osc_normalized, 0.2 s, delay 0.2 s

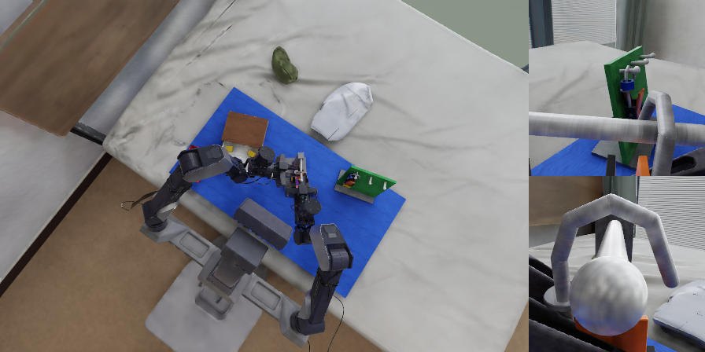R 420 -31 169, 79 53 -32, 57 -82 4, 37. L 419 -22 196, 49 -79 -37, -82 -56 10, 18. Camera 208 -14 1204, 13 9 -99, 55 -83 -1

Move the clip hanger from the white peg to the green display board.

[-0.004, 0.000, -0.006, -0.003, 0.005, 0.003, 1.00, -0.003, -0.006, 0.004, 0.000, 0.001, -0.005, -0.11]
